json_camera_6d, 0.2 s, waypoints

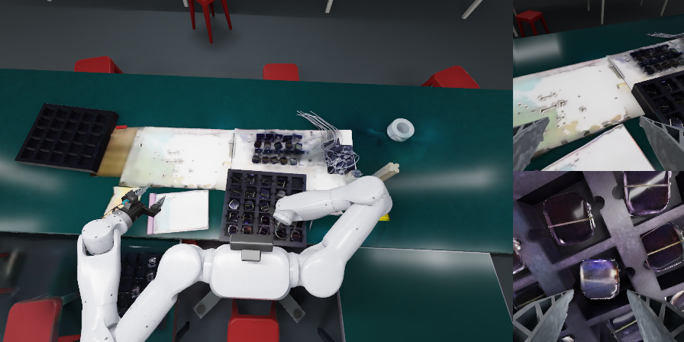R 120 239 1145, -1 33 95, -87 -47 15, 48. L -409 93 932, 34 -49 80, 91 38 -15, 83. Camera 1231, 1 -33 -94
{"right": {"position": [0.120, 0.239, 1.145], "rotation": [-0.489, 0.823, -0.289, -0.872, -0.466, 0.150], "gripper": 0.048}, "left": {"position": [-0.409, 0.093, 0.932], "rotation": [0.233, -0.781, -0.580, 0.911, 0.383, -0.150], "gripper": 0.083}}

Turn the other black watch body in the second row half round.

{"right": {"position": [0.120, 0.245, 1.153], "rotation": [-0.674, 0.693, -0.258, -0.739, -0.640, 0.211], "gripper": 0.049}, "left": {"position": [-0.409, 0.093, 0.932], "rotation": [0.233, -0.781, -0.580, 0.911, 0.383, -0.150], "gripper": 0.083}}
